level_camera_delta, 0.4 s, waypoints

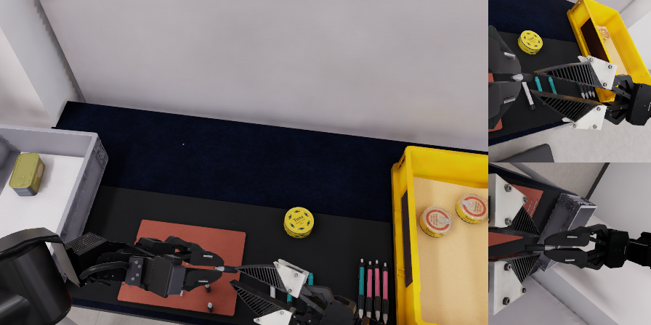R -8 802 271, -88 11 46, 32 -57 76, 26. L -52 785 282, 75 64 17, -18 44 -88, 9. Camera 1001, 0 83 55, 100 0 0

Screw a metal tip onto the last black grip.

R547510494476523497501 L489513496432433486491
